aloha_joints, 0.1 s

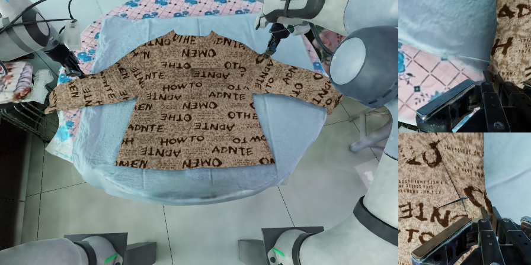R joints -8 49 7 -75 1 124 109, 750 -328 68, 3 11 -99, 92 -39 -2, 9. L joints 14 40 0 -92 -8 132 -87, 675 457 53, 2 -12 -99, -96 -29 1, 9. Camera 75 -11 718, 43 -2 -90, -3 -100 0
[0.250, 0.703, -0.001, -1.609, -0.144, 2.298, -1.516, 0.10, -0.144, 0.852, 0.126, -1.302, 0.016, 2.170, 1.901, 0.11]

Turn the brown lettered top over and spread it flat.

[0.216, 0.760, 0.033, -1.542, -0.113, 2.305, -1.573, 0.00, -0.093, 0.971, 0.085, -1.124, -0.028, 2.107, 1.947, 0.00]
